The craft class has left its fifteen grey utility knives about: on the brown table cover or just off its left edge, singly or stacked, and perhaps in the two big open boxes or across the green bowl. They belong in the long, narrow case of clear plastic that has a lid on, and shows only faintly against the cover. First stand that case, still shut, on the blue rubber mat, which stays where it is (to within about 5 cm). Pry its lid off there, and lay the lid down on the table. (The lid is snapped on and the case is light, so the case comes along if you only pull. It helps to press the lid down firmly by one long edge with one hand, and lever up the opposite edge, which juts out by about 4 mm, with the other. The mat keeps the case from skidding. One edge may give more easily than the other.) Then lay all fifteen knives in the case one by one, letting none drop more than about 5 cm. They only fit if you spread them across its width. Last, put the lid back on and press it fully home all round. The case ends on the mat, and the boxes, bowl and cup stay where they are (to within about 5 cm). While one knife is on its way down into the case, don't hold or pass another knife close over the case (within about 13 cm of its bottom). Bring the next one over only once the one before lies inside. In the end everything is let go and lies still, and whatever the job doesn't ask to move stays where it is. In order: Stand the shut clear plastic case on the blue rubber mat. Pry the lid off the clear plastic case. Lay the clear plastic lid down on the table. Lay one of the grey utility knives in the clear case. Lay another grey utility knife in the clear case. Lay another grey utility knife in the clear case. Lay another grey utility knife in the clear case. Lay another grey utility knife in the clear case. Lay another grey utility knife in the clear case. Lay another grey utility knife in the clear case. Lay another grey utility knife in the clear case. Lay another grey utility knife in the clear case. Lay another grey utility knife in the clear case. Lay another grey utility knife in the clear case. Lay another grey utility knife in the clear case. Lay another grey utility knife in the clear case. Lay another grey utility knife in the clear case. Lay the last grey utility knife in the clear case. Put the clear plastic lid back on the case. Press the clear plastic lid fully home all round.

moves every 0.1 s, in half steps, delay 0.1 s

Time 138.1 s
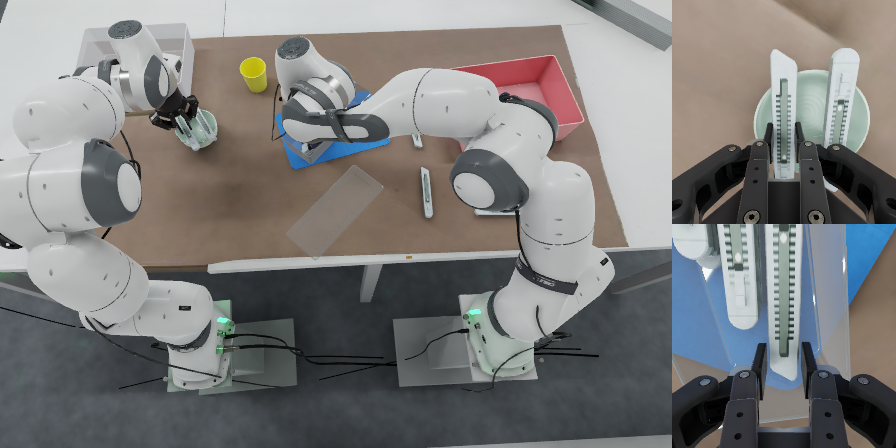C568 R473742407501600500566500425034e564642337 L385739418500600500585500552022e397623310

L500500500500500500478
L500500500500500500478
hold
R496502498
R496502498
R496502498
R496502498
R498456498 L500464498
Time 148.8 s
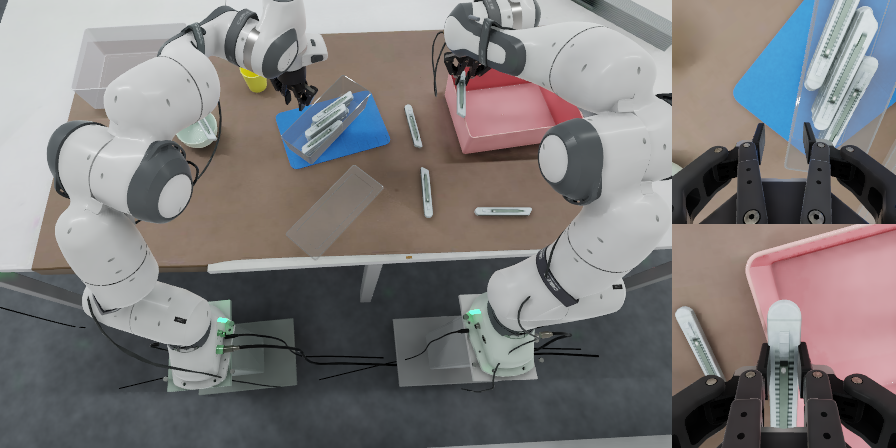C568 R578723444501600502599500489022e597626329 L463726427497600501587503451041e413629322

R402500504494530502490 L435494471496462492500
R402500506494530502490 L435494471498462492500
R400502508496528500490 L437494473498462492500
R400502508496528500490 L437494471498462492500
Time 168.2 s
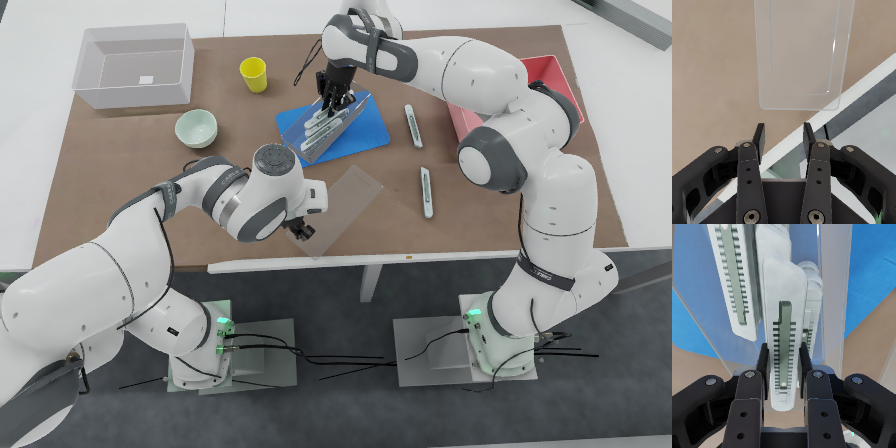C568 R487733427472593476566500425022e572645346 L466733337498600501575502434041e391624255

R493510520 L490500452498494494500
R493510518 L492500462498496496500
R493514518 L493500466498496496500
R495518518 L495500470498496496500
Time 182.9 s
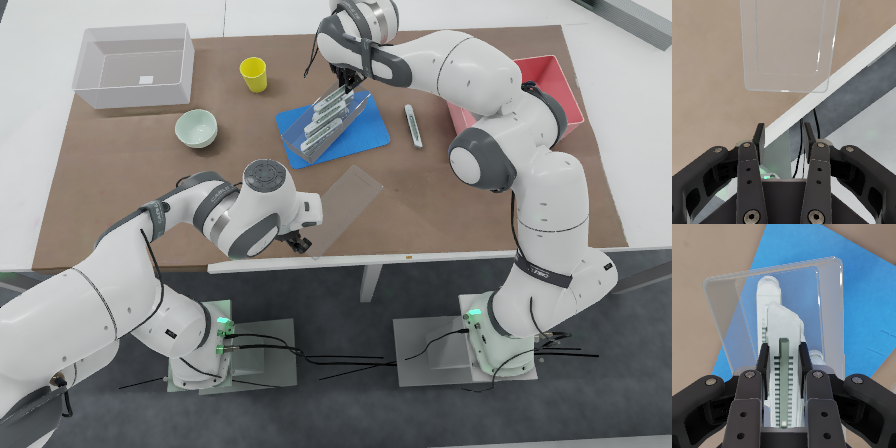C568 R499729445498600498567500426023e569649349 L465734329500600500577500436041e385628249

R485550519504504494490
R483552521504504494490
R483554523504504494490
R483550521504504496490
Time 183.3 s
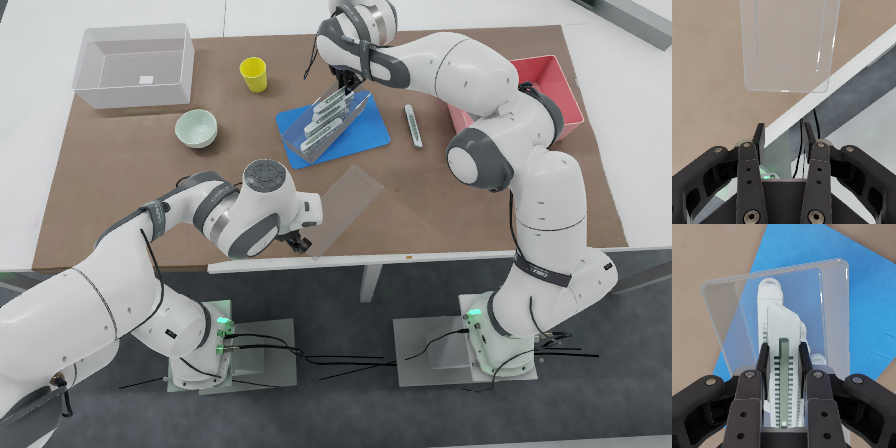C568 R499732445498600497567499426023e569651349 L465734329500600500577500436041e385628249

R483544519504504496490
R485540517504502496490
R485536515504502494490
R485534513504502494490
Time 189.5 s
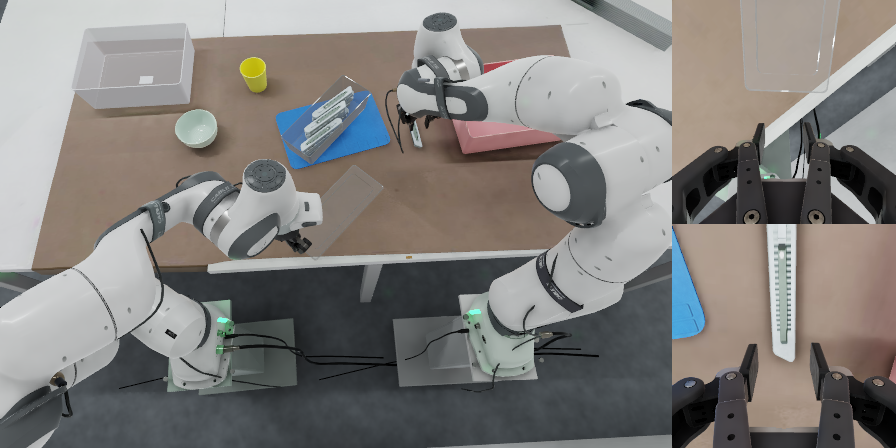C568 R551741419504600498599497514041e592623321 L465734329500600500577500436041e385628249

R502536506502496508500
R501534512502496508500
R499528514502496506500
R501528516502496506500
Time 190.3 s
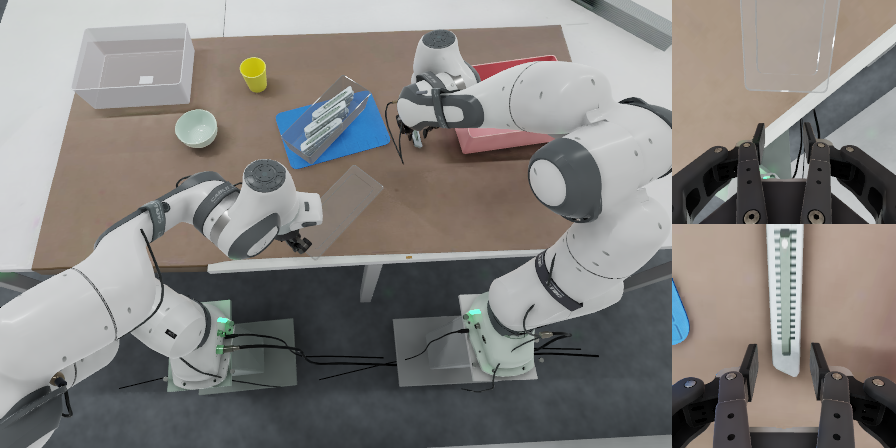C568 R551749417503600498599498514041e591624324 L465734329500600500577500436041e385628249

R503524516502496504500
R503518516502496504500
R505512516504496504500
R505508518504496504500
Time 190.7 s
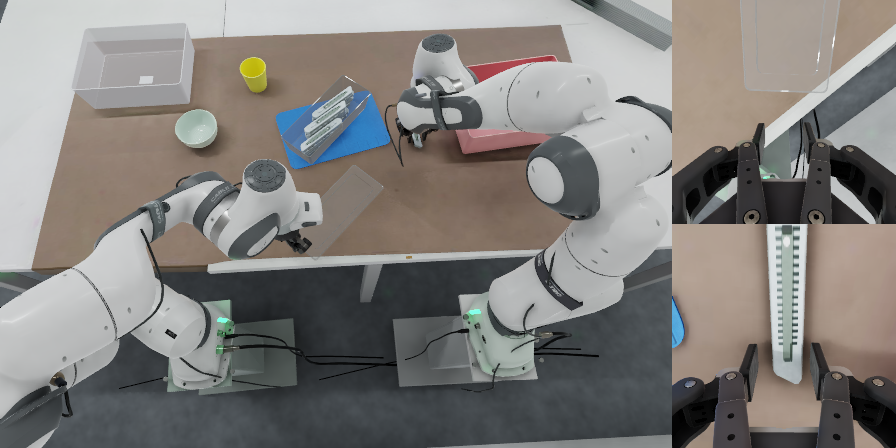C568 R551752417502600498599498514041e591625325 L465734329500600500577500436041e385628249

R505506518504496504500
R505504518504496504500
R505504518504496504500
R505506514
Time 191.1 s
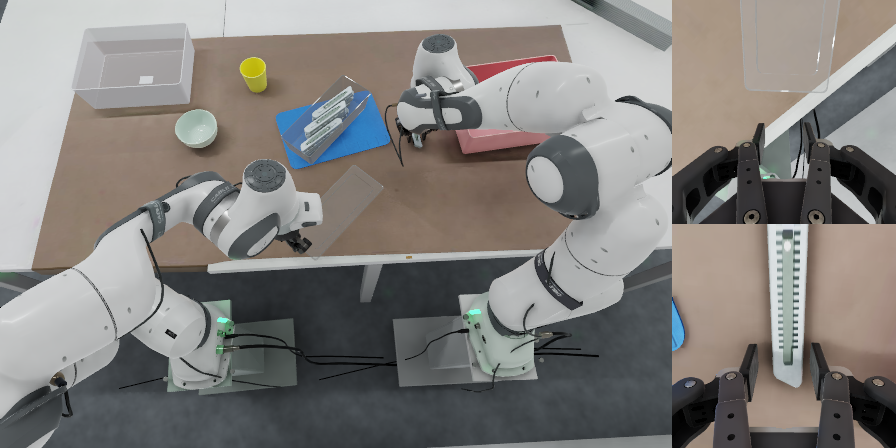C568 R551752418502600499599498515041e591625325 L465734329500600500577500436041e385628249

R504506508
R500504504
hold
R496498498
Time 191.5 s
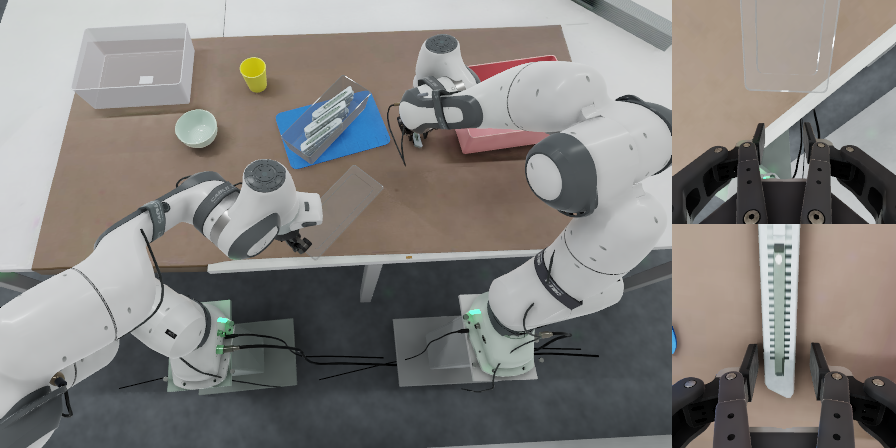C568 R552753419501600500599499516041e591625326 L465734329500600500577500436041e385628249

R496496498
R496496498
R496496498
R498496498
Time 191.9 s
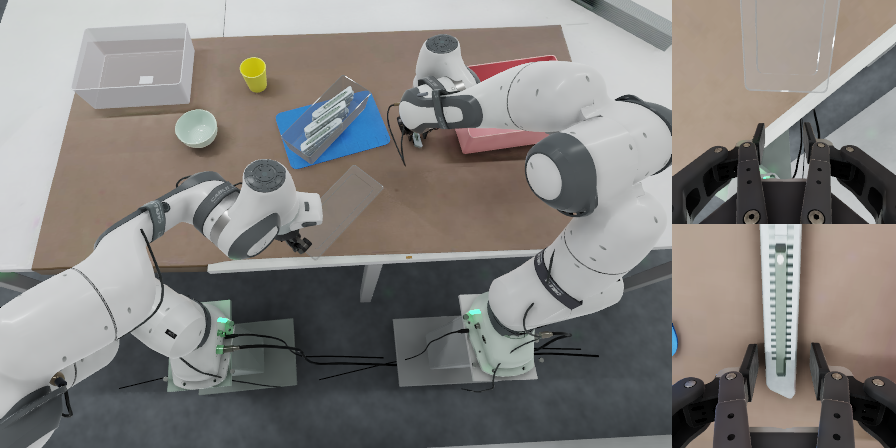C568 R552753419501600500599499516041e591625326 L465734329500600500577500436041e385628249

hold
hold
hold
R498496500500500500460
R498496500500500500460
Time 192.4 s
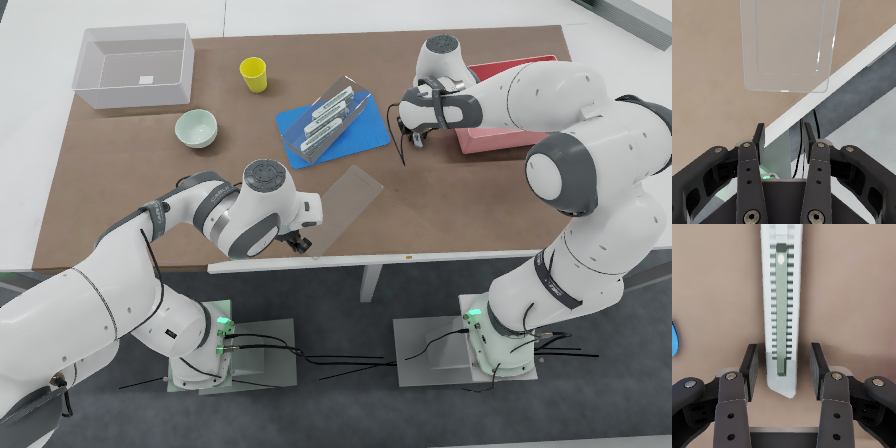C568 R552753419500600500599500516041e591625326 L465734329500600500577500436041e385628249

R498496500500500500460
R498496500500500500474
R498498500500500500478
R498498500500500500478
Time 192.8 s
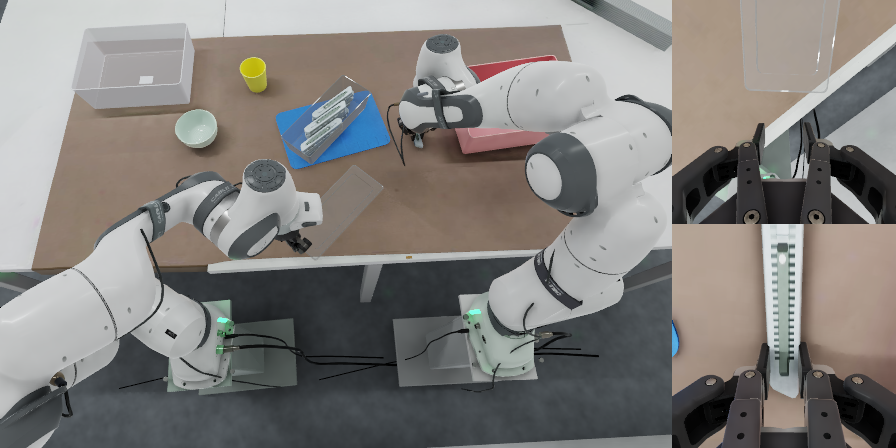C568 R552753419500600500599500516023e591625326 L465734329500600500577500436041e385628249

R498498500500500500478
R500498500
R500498500
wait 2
R500450498
R500402498
R502360496
R504334494
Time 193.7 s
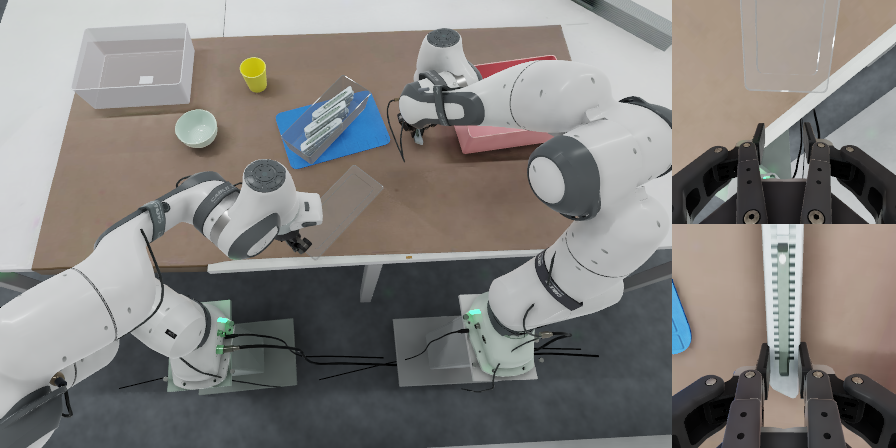C568 R551746420500600500599500516023e592624323 L465734329500600500577500436041e385628249

R488356490498504498490
R470386489498506498490
R444440490498520498490
R424482491498534498490
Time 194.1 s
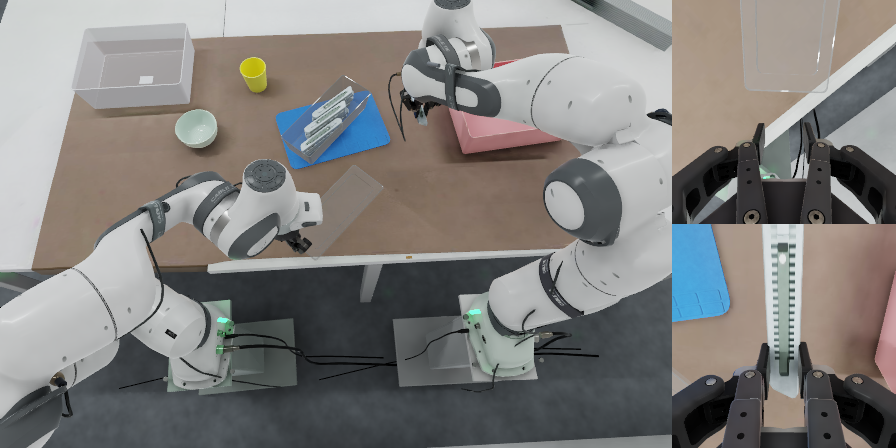C568 R549723419499600501599500515023e593620314 L465734329500600500577500436041e385628249

R412508492496542498490
R406518496496544498490
R406520502496544498490
R406520506496544498490
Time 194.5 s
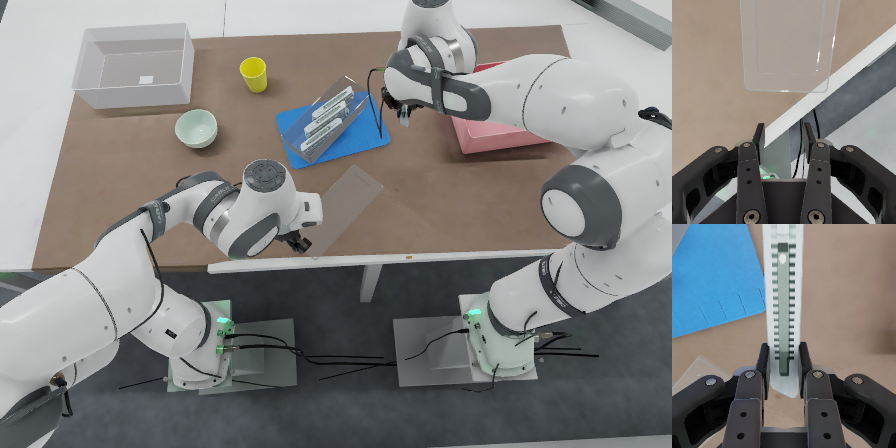C568 R536721415499600501600501499023e591621314 L465734329500600500577500436041e385628249

R408518508496542496490
R408516508496542496490
R408516508496542494490
R409516510496542494490
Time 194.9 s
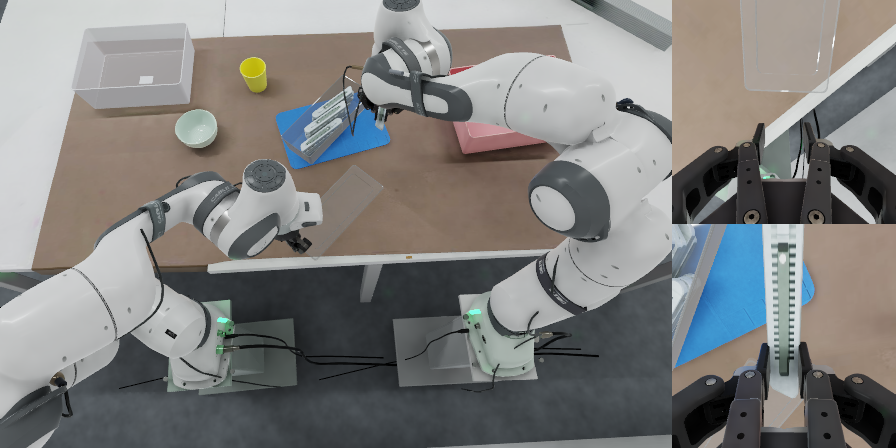C568 R521721414497600500598503480023e587623318 L465734329500600500577500436041e385628249

R411518512498542492490
R411518514498542492490
R411520514500542490490
R411520516500542490490
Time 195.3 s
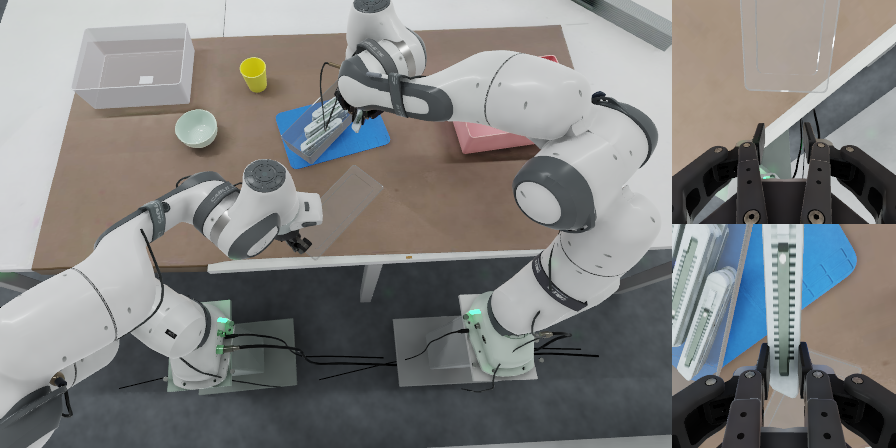C568 R506721412496600499592503462023e583625323 L465734329500600500577500436041e385628249

R411520516500542490490
R411520516500542492490
R411520518500542492490
R411522518502542490490
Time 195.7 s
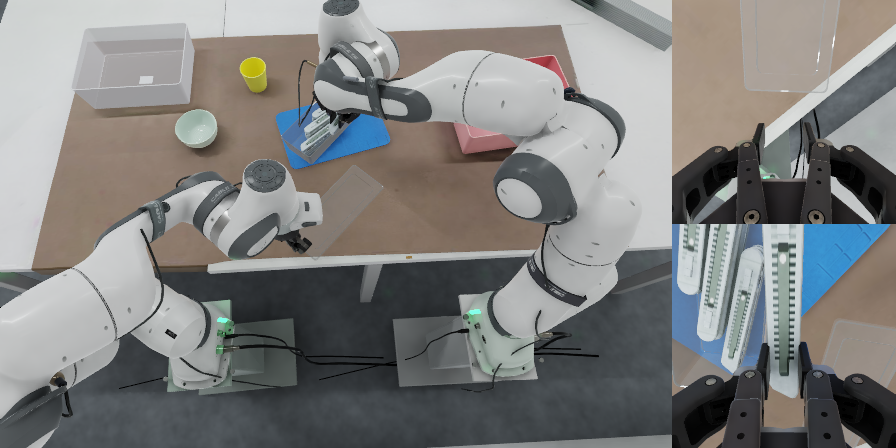C568 R492722410496600498583502445023e577630327 L465734329500600500577500436041e385628249

R413528520502544490490
R417534521502546490490
R445534524502536490490
R463542526502524490490
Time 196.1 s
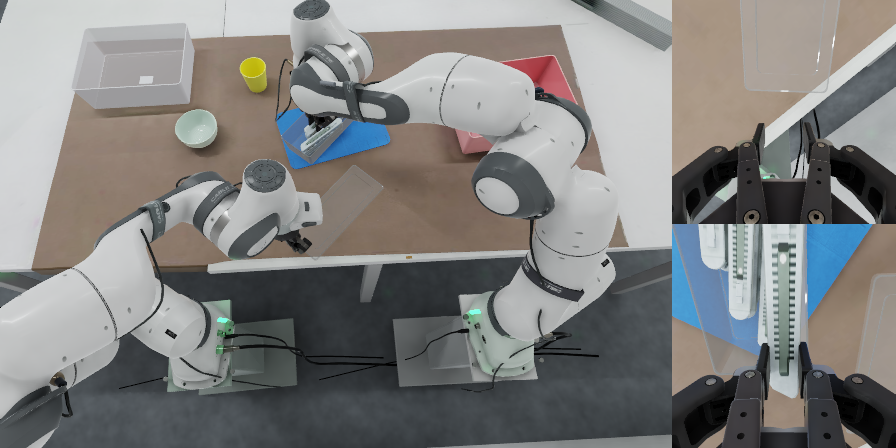C568 R478723408496600498572501430023e570635332 L465734329500600500577500436041e385628249

R477550529504514490490
R491556528504510490490
R497558524506508490490
R501552524506508490490
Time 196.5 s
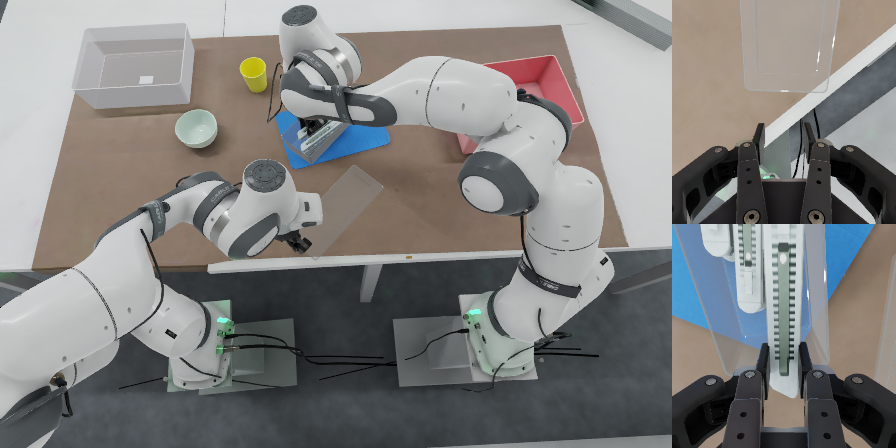C568 R474727408497600496568499427023e566639334 L465734329500600500577500436041e385628249

R503546522508508492490
R505542520508508492490
R505540518508508492490
R509542516508506492490
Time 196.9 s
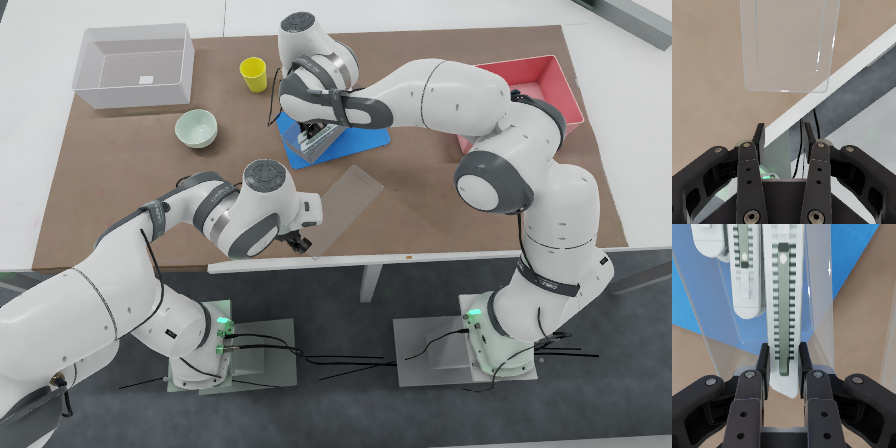C568 R473731408498600496568498427023e565640335 L465734329500600500577500436041e385628249

R509544514508506492490
R511544512508506494490
R511542512508506494490
R511536514508506492490
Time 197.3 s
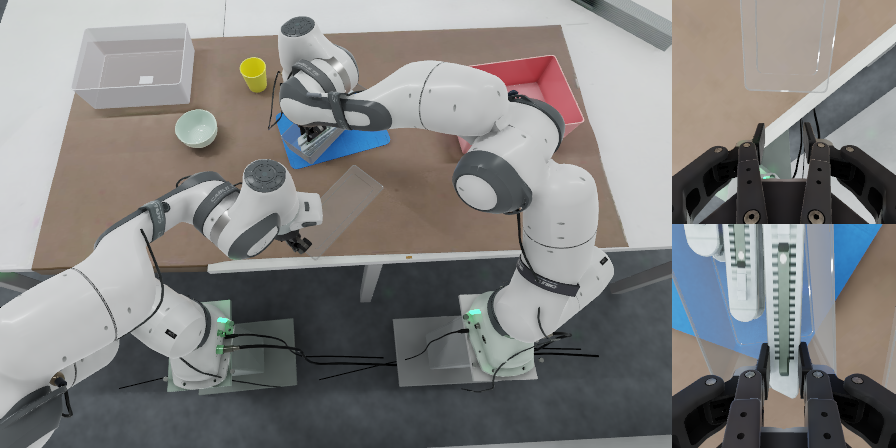C568 R473734408497600495568498427023e565640336 L465734329500600500577500436041e385628249

R513530515508506492490
R511524516508508492490
R511524516508508492490
R511524516508506492490
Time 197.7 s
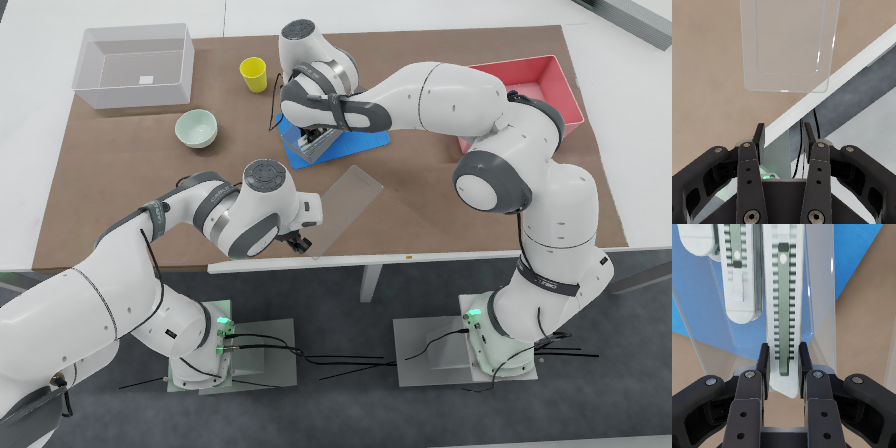C568 R473735407498600495568498427023e565640336 L465734329500600500577500436041e385628249

R511524516508506492490
R507522514508506494490
R504516508504504498490
R502508504
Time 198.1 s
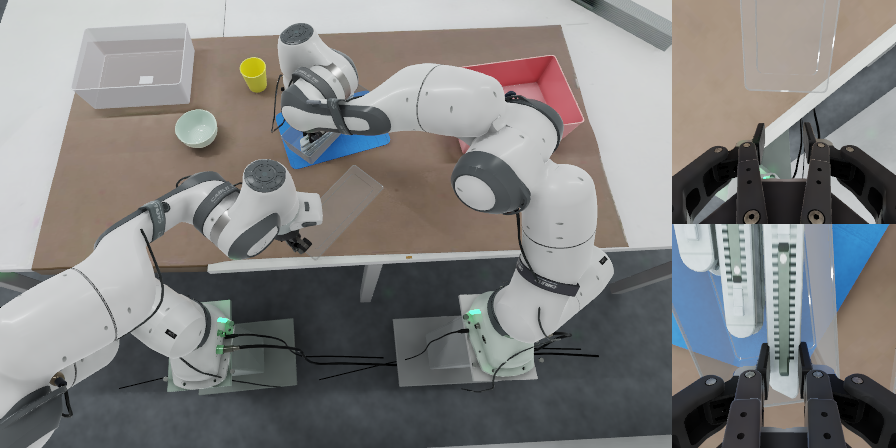C568 R474737409500600499566499425023e564641336 L465734329500600500577500436041e385628249

hold
hold
hold
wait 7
R500496500500500500514 L500500500500500500471
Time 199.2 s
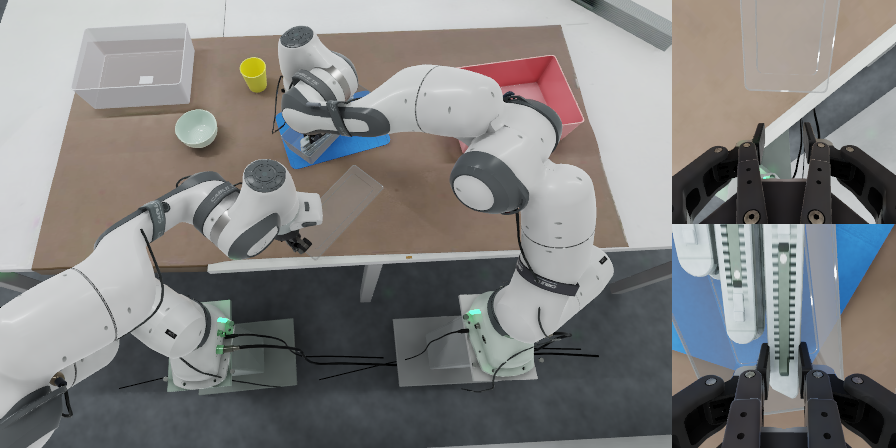C568 R474738410500600499566499425023e564641336 L465734329500600500577500436041e385628249

R500498500500500500506 L500500500500500500471
R502498500500500500506 L500500500500500500473
L500500500500500500489
hold
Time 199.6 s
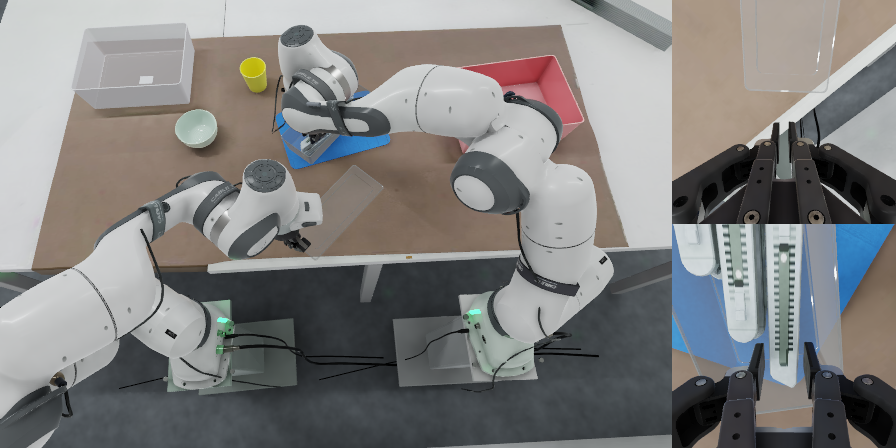C568 R474737410500600499566500425030e564641336 L465734329500600500577500436011e385628249

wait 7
R500482498 L502510498500504500500
R500462498 L504522498500508502500
R522446489 L506536498500508502500
R545434478500496498500 L506550500500506500500
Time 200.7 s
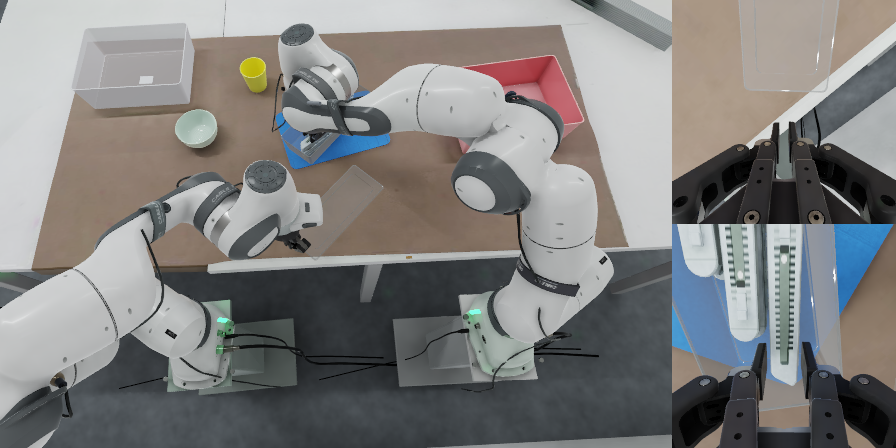C568 R475736410500600500566500424028e565640335 L465734329500600500576500436011e385628249

R569448469498494500500 L508560502
R588468458498490500500 L508566504
R598488450496488500500 L508564502
R596500446496488502500 L510560502
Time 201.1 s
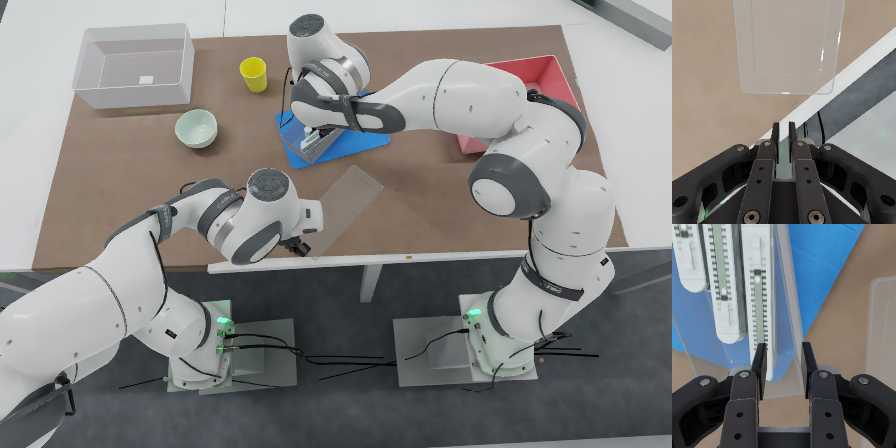C568 R483729408502600501567499425028e570634330 L464740329499600501576501435011e387627251

R590506446496490506500 L510554502
R588508446498490506500 L512550503
R586508448498490508500 L510548502
R586506448498488508500 L510546502
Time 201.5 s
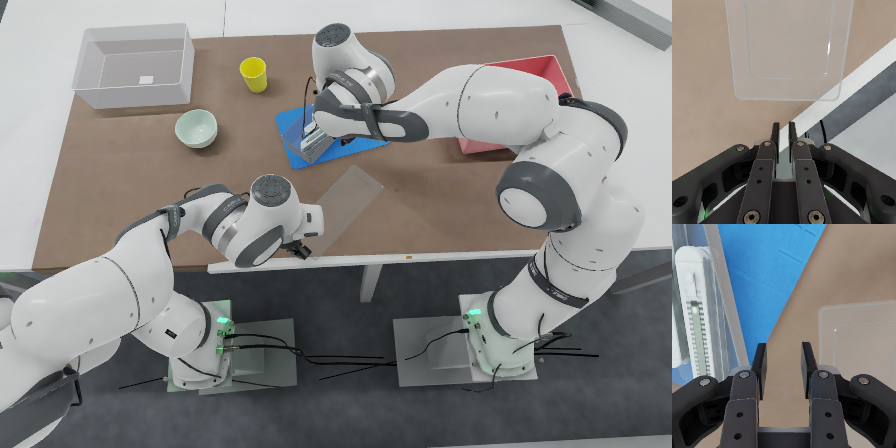C568 R497730402504600500569498428028e578627323 L464746329499600501576501435011e390625254

R586508450498488508500 L508544502
R586508454498490508500 L508540502
R580520457498490508500 L508532502
R576530459500492508500 L508524502
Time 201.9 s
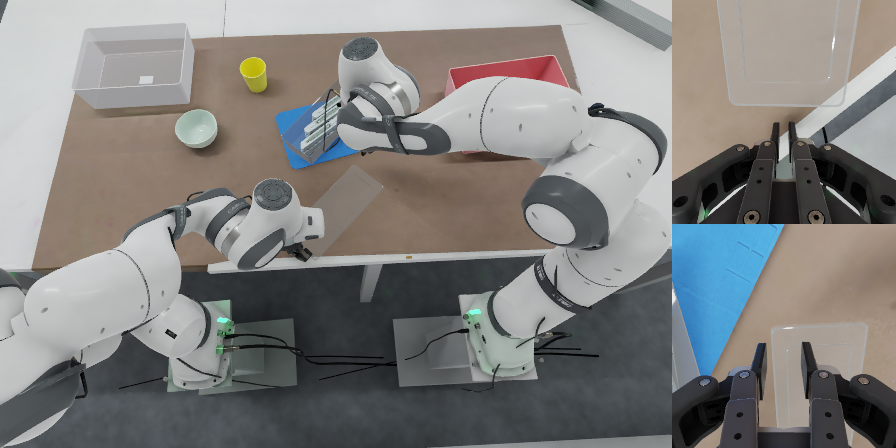C568 R511733395504600500573497431028e584622315 L464750329499600500575501434011e392623257

R553550470500494510500 L508520502
R531558479500496510500 L508516502
R512550489498496510500 L506514502e518496507
R498544496498496508500 L504510500e514498503
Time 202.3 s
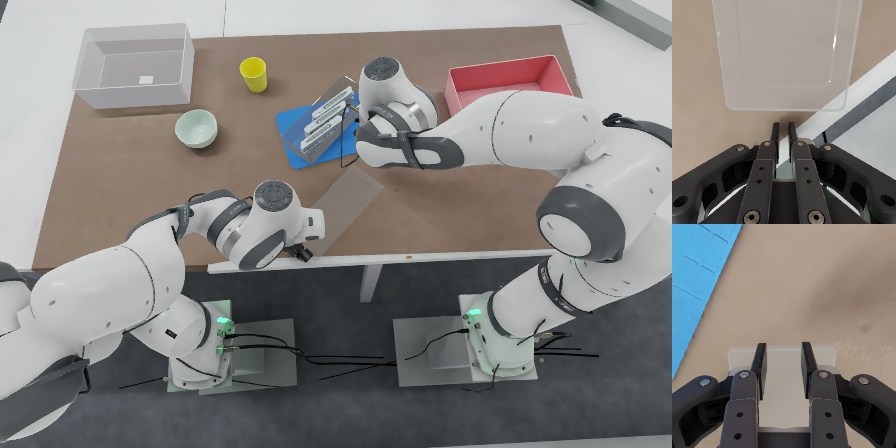C568 R520741391504600501574497433028e587620310 L465752329500600500575501434011e393623259

R492536504498498508500 L502506502
R488528509498498508500
R486530511498498508500
R485530513498498508500
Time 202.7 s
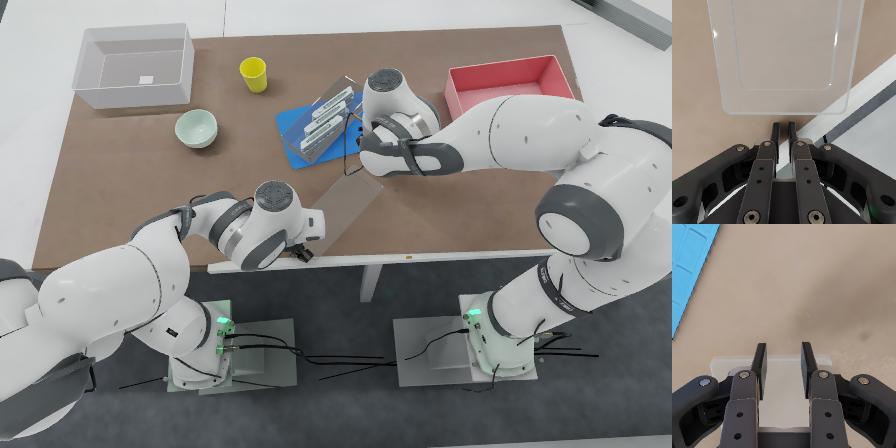C568 R521746389503600501574498433028e587621311 L465753329500600500575500434011e395622260

R485526513498498506500
R487524513498498506500
R487522513498498506500
R487522513498498506500
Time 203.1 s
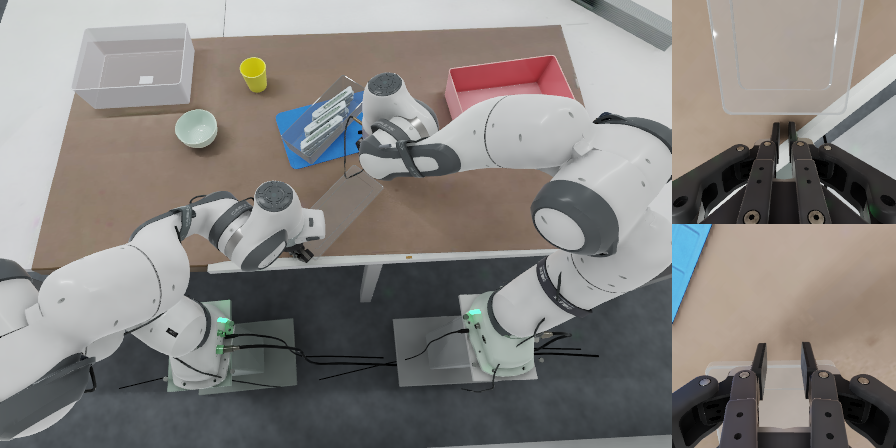C568 R521749389503600500575498433028e586621312 L465753329500600500575500434011e395622259

R487522513498498506500
R489524514
R489520516
R489514516
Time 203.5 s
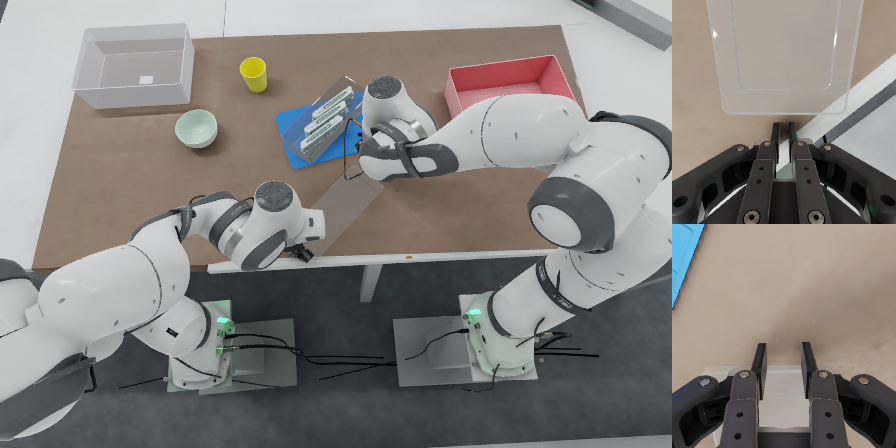C568 R521751389503600500575498433028e585622314 L465753329500600500575500434011e395622259

R489508516
R489506516
R489504516
R489504516
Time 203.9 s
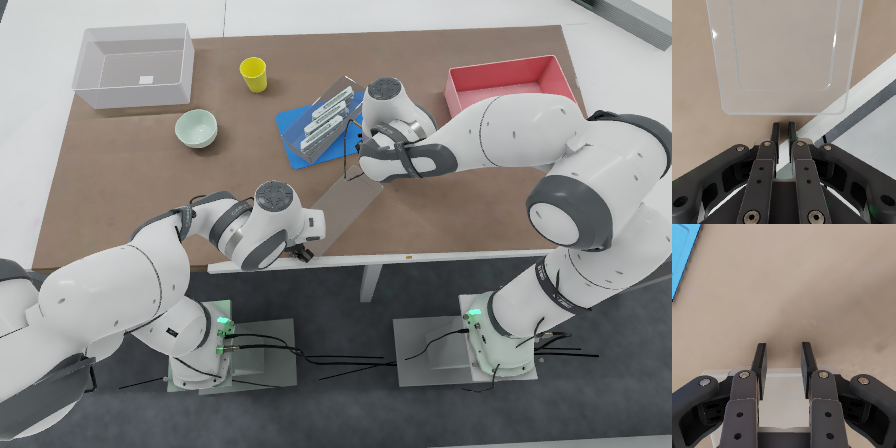C568 R521752389502600500575498433028e585622314 L465753329500600500575500434011e395622259

R489504514
R488504509
R488502505
R488500501
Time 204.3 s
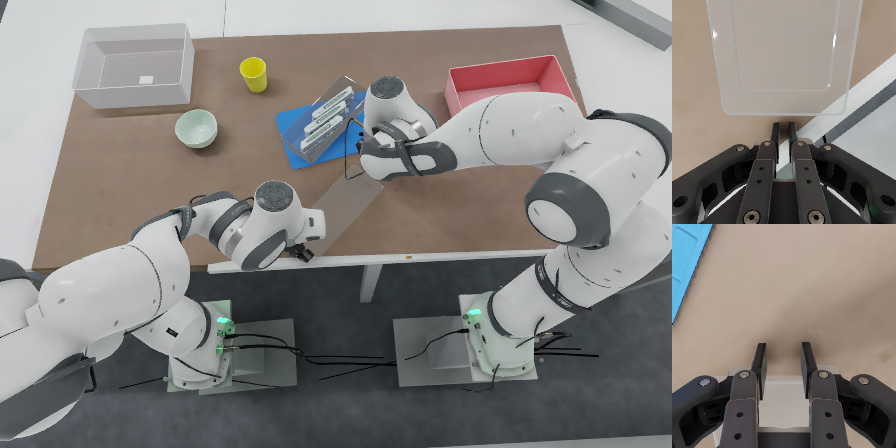C568 R521753391501600500575499434028e585622315 L465753329500600500575500434011e395622259

R490498500
R494498498
R498498498
hold
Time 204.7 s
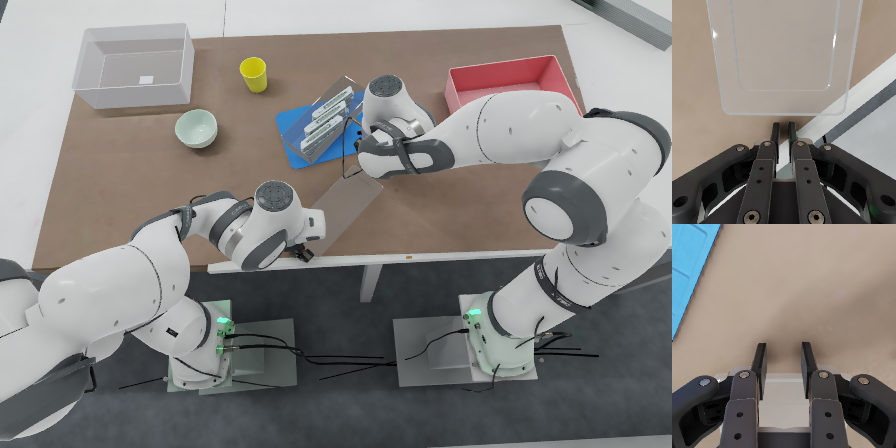C568 R519753391500600499575500434028e584623316 L465753329500600500575500434011e395622259

R502498498
R502498498
R502498498
R502498498
R502498498
R502498498
R502498498
hold
R502502498 L500502498
R500504496 L500506498
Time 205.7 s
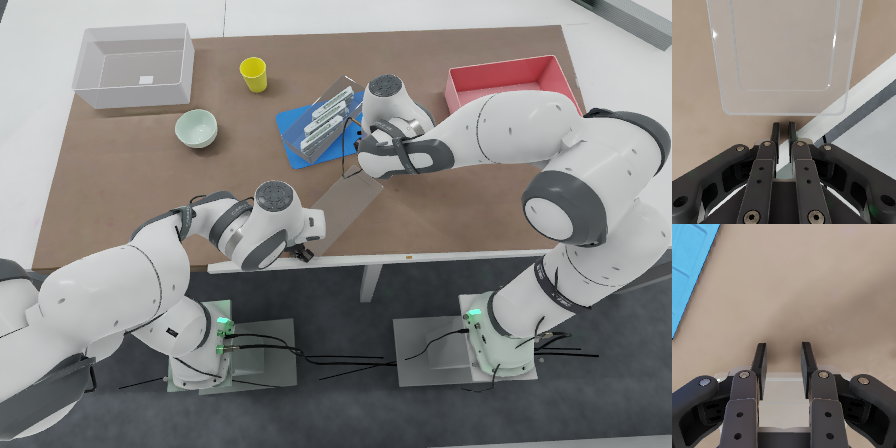C568 R519753391500600499575499434028e584623316 L465753329500600500575500434011e395622260

R500508496 L500508500
R500510494 L502512500
R498510492 L504510504
R496510490 L506510506
R495510488 L510510508
R493510488 L512510510
R493508486 L511510512
R493508486 L511510514
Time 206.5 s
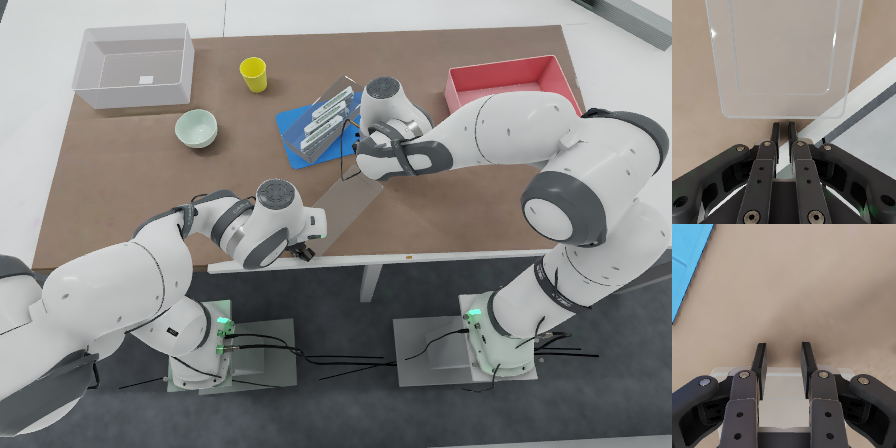C568 R518753390500600499576499435028e584623316 L466753330500600499575500434011e396622261

R491508486 L511510514
R489508484 L511510516
R489508482 L511510516
R487508481 L511510516
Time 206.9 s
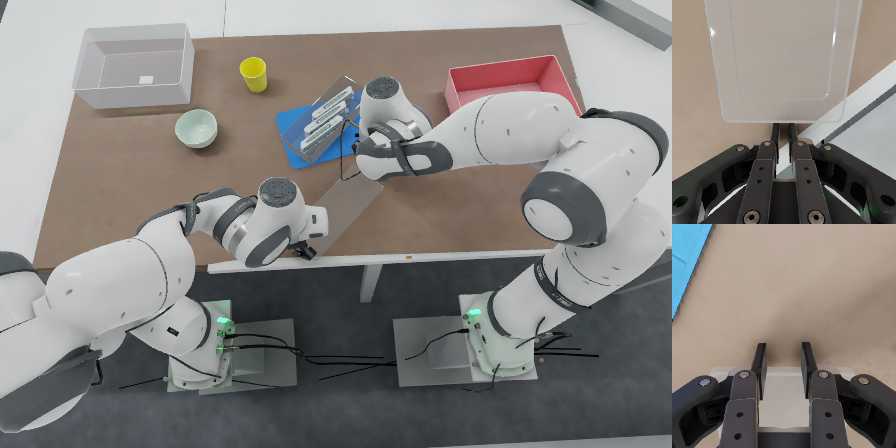C568 R518753390500600499576499435028e584623316 L467753330500600499576499434011e397622262

R487508479 L509510516
R487508479 L509510516
R487498479 L509500516
R487488479 L509490516
R487470479 L509472516
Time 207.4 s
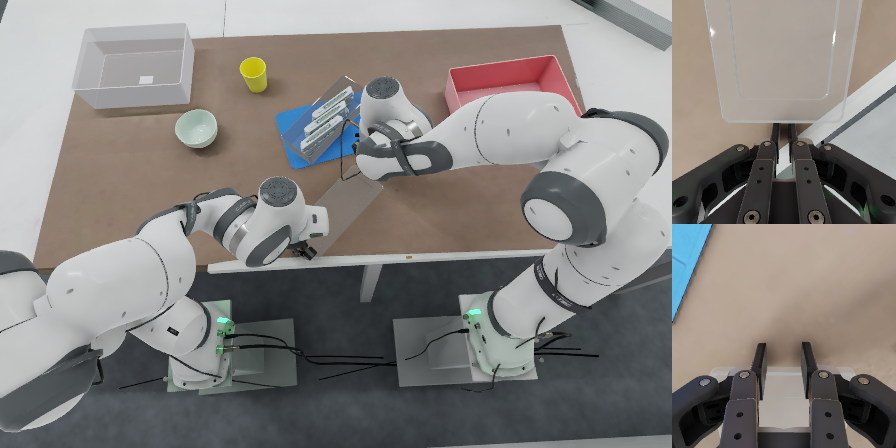C568 R518753390500600499576499435028e584623316 L467753330500600499576499434011e397622262

R487452479 L509456516
R491428482 L509430518
R491410482 L507408522508502498500e469522439
R491398482 L505394524510502498500e461528426
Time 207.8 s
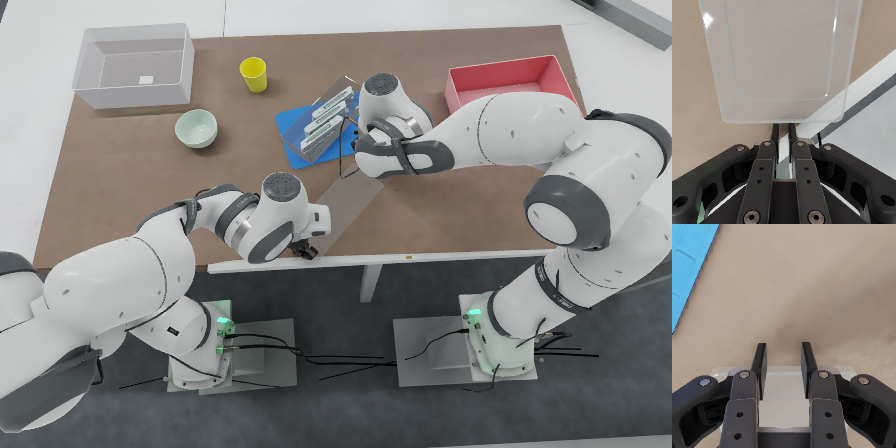C568 R518749390501600499576499435028e585622314 L468750329499600495576498435011e397622261

R491396480 L501386526512502497500
R491400486 L501386532514502497500
R488406492 L500388538514502497500
R485422515 L497404560514502497500
